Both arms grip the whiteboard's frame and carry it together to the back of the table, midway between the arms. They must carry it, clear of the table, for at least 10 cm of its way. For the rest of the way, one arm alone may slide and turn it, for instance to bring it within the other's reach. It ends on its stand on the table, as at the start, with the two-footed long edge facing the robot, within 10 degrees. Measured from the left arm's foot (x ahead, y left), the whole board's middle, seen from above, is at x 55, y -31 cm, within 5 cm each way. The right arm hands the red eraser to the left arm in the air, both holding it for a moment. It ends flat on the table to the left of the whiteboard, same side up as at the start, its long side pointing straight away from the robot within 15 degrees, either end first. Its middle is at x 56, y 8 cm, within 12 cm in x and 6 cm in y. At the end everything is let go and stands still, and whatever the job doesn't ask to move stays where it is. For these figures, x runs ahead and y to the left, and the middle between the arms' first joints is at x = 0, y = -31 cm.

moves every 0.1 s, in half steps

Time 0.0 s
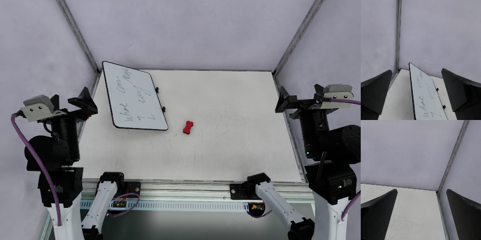C559 R585607340500475597598483496088 L422612338478471593597482517088

R494506530 L501504528
R486512557500502500500 L501510556
R481516584 L503512582
R478508573 L502504573
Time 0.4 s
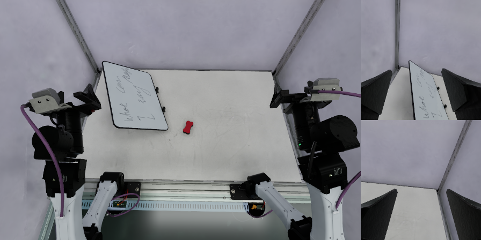C559 R583611349500479598598482496088 L422616346478475594597483518088

R480512550505506504500 L509510552503504491500
R481516523511510506500 L513514528506506483500
R475528504507512509500 L519524500504508470500
R481540500502518511500 L520536486499506461500
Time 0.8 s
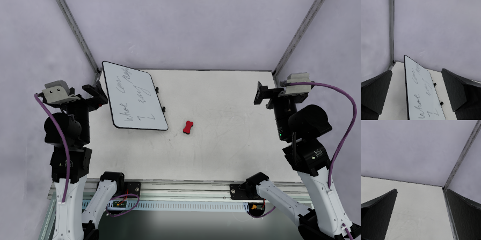C559 R575621357498484599598481499088 L425623353481481596596477515088

R496524492504522512500 L515526476500504464500
R498530495502524513500 L511526470495502466500
R494536500498524512500 L506528470492502469500
R482548504495520513500 L510530472490504469500
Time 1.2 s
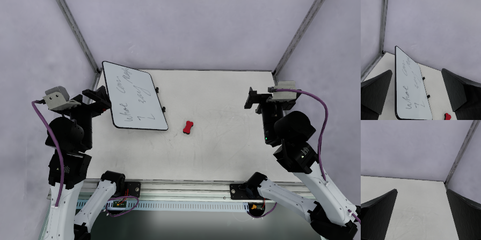C559 R570628356505486599599485493088 L428627351482488598592464512088

R485542507494516511500 L506520472492502474500
R480548510494516511500 L503516463492502474500
R474550508493514514500 L497516454491500471500
R461562507492512516500 L494514445490500469500
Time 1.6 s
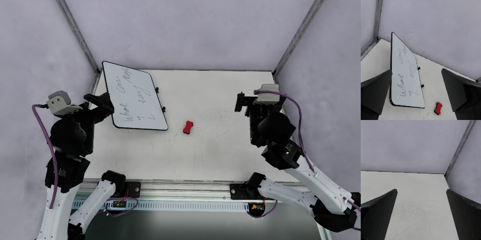C559 R565637358510491599598485489088 L431633348484497599588455513088

R468548506494510517500 L491502448495498473500
R468552506494512517500 L482508443493496472500
R468554506494512517500 L473516439489496471500
R460566505491512518500 L465522430488496468500
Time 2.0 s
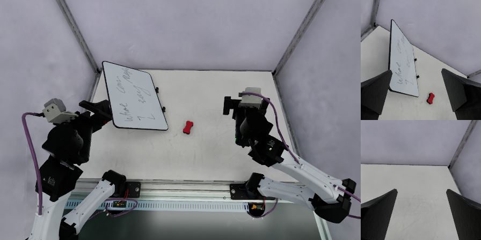C559 R558648360514498599598485486088 L431637341486506599583446515088

R471548503495510515500 L470512442492496474500
R472552501493510513500 L455520448492494474500
R474560501492510510500 L428532453490480475500
R468574501489510507500 L419538448490482473500
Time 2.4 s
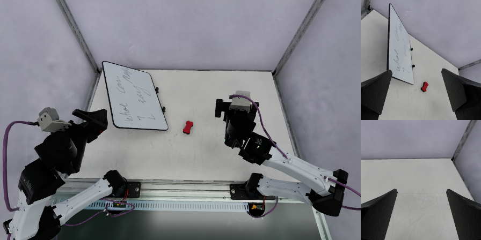C559 R553656362518503598598488482088 L430641334493513599577438514088

R472566501489508502500 L427528455494484476500
R470566500488510504500 L429544468496480482500
R468564499489510507500 L438562482495480483500
R466564501489512507500 L446574491497484484500
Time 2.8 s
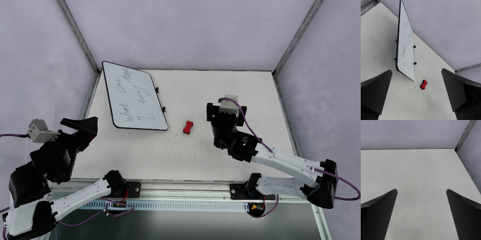C559 R547668363521510597597486480088 L422647330490517598570431519088

R458562504490512509500 L478578503495486483500
R456554505491512514500 L506572513495488483500
R456542505496514518500 L527562518496490482500
R456544505496512518500 L533556520498492482500
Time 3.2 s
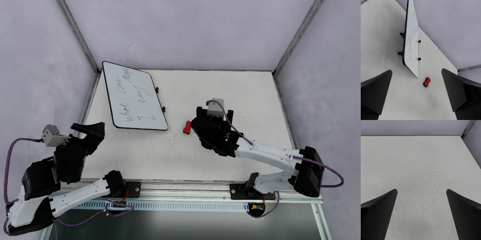C559 R539681365524518595597485478088 L425660332488523597566429525088

R458548504494512517500 L533546520500494481500
R457552506493512514500 L536544519503494480500
R467530503495510513500 L524528515504494482500
R463534502495508515500 L522526514504494482500
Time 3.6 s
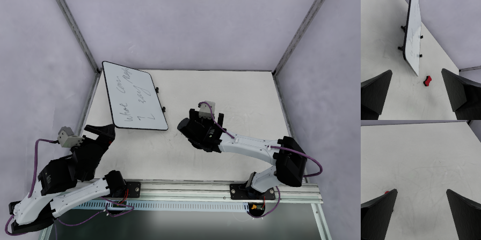C559 R533691366529524593596487474088 L430669335488526596563427528088

R460540500493506514500 L522524514504496482500
R448550503490506516500 L528534516501496485500
R455544501490504511500 L521528514500496487500
R456546497487504512500 L519526513503496486500
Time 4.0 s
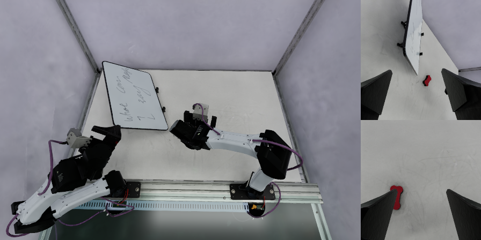C559 R527701368530530590595490472088 L434675337487527595561426529088

R456546497486504514500 L518526515503496486500
R447554500486506516500 L521534518503498486500
R456546497487504512500 L516524514502498488500
R457550495486504510500 L522524516501502490500
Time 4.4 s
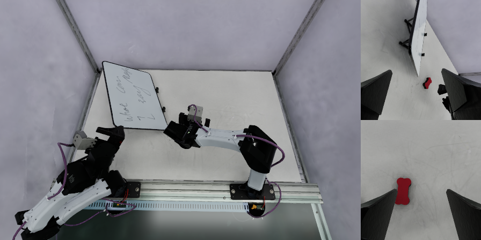C559 R521711369531539587595492470088 L436681339484529594556424533088

R455548497485506512500 L528528516501504492500
R448548498485506512500 L527536518501504492500
R450552497486508510500 L526538518501502492500
R462544495487506506500 L523532519503500491500
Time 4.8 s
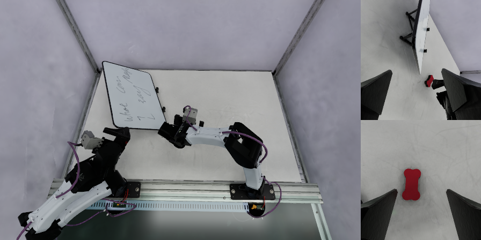C559 R514721369532546583594494467088 L439689342486532594555424534088

R468532495491506507500 L523526519503500491500
R479512494494504504500 L516512514505500491500
R482504496497504503500 L507510511505496491500
R484498497 L500510511507492492500
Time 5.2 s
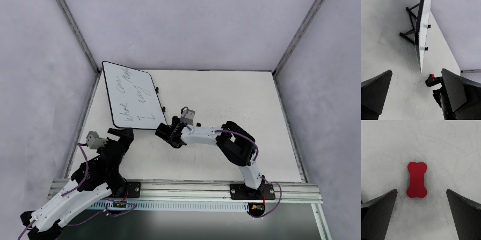C559 R511726369532550580594495465088 L442693343487533594555424534088

R484498497499502502500 L497512509506490494500
R492490499 L497502508506492494500
R497480503504502499500 L498490506506494494500
R497472508508502501500 L498484506506496494500
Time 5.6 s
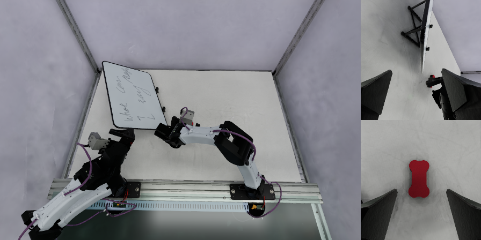C559 R510728370533551580593495465088 L442695344487533593553423535088

R500468511511502500500 L501486504506498496500
R502464513513504500500 L502484505
R502464513513504500500 L503486503
R502464513513504500500 L501486504
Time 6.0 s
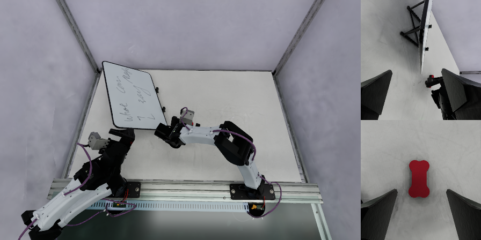C559 R510728370533551580593495465088 L442695344487533594552422535088

R502464513511502500500 L501486504
R502464513511502500500 L501486504
R502466511511502500500 L501486504
R500466511511502500500 L499488502
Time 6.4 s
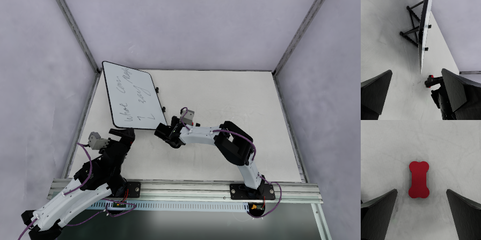C559 R511728370533550580593495464088 L443695344487533594552422535088

R499468510510502501500 L499488502
R500468511508502501500 L497490501
R499468510508502501500 L497490501
R499470510508502501500 L495490502
R499470508508502501500 L495490502
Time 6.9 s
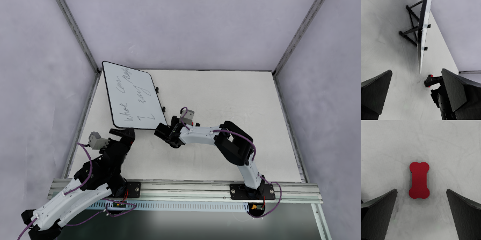C559 R510727370533550580593496464088 L443695344487532594552422534088

R501470509508502501500 L495490502
R501470509508502501500 L497490501
R501470509508502501500 L497492501
R501470509508502501500 L497492501
R499470508508502501500 L496492501
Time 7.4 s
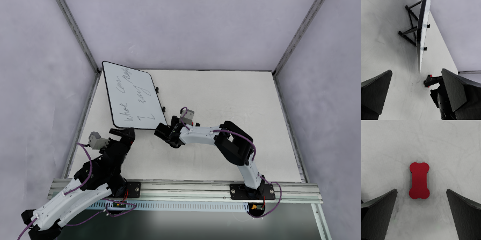C559 R510727370533549581593496464088 L443694344487532594552421534088

R499472508508502501500 L496492501
R501476504 L496492501
R504482501 L496492501
R504484501 L496492501
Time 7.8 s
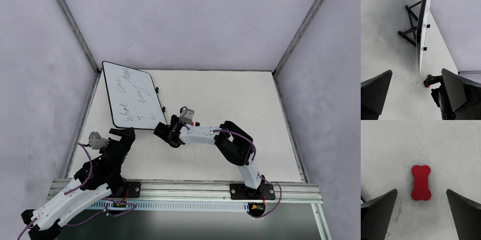C559 R510726371533547582593497464088 L443694344487532594552421534088

R504484501 L496492501
R504484501 L496492501
R504484501 L496492501
R504484501 L496492501
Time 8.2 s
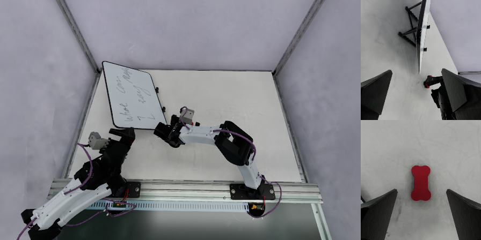C559 R510725371534547582593497464088 L443694344487532594552421534088

R504486501 L496494501
R502486501 L497494501
R502486501 L497494501
R503486499 L498494499
R502486501 L498494499
R502486501 L498494499
R502486501 L497494501
R502486501 L497494501
R502486501 L498494499
R502508501502500501488 L503494516505508498484
R503532503502500501488 L507494534512514496484
R505548504500500500491 L506506555515518501488
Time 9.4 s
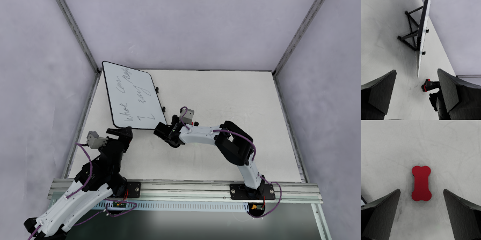C559 R510726372533547582593499464077 L440694347483530594549420534073

R510566501 L517520566514528509500
R511562498498500495500 L536512549511534510500
R514564496496500492500 L540502548512536508500
R512558496496500492500 L538496548514534507500
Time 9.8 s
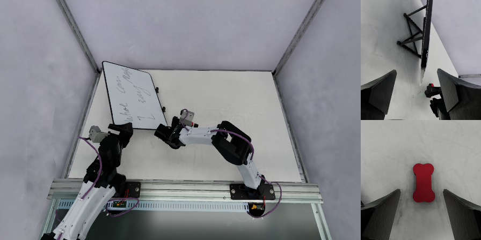C559 R509730372532547582593500463076 L440698354487528595553421531073

R515554495496500492500 L524502547514528507500
R517554493495500490500 L514504543514524507500
R517552493495498490500 L520494535518524504500
R517548493495498490500 L519484530520522505500
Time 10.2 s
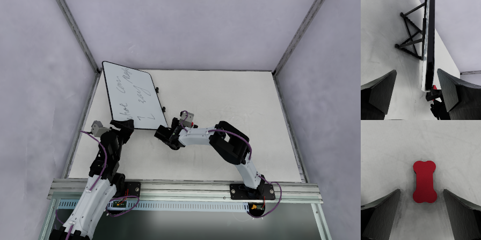C559 R509733372532546582593501463076 L440701361493526596556421526073

R517544493495500490500 L519484524518518504500
R517534493495500490500 L512482515516514503500
R515526493495500490500 L506482506512508502500
R513518492496498492500 L502482501510504501500
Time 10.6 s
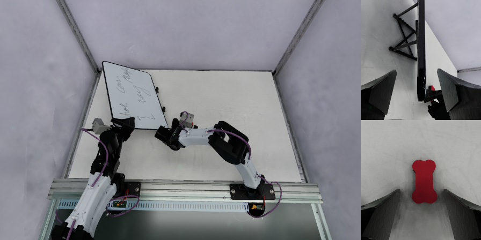C559 R509734372532546583593501463076 L441699363496523597557420521073

R512512491496498492500 L501486498508502501500
R512512491496498492460 L501486498508502501460
R512514491496500494460 L498488499508502503460
R513514494496500492460 L500492500506502502460
